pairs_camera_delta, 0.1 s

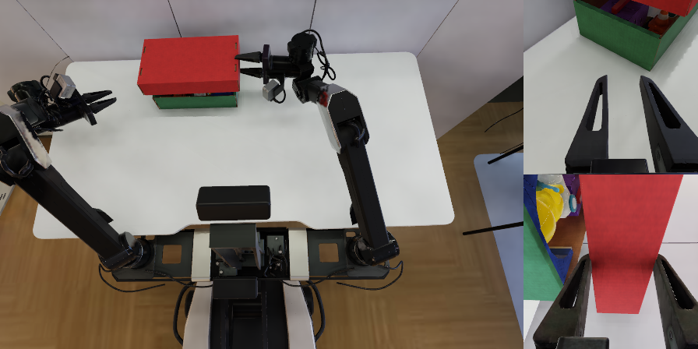R -59 -314 824, -99 -8 8, -4 -36 -93, 48. L -438 -222 829, 74 -48 47, 63 74 -24, 27. Camera 820, 0 -31 -95

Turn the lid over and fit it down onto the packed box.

R: position x=-5 y=-2 z=+8 rotation rx=+2.6 ry=-0.1 rz=+0.0 grip=-44 | L: position x=+0 y=+0 z=+0 rotation rx=+0.0 ry=+0.0 rz=+0.1 grip=+1
